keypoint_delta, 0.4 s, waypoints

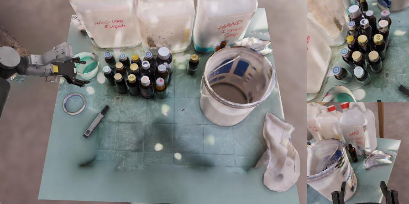R 427 599 252, -53 40 75, 85 24 47, 70. L -315 729 396, 55 79 28, 18 21 -96, 70. Camera 853, -7 94 35, 100 8 0

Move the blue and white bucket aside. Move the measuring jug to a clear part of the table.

R354458611503550464500540474 L500500500500500500500500500
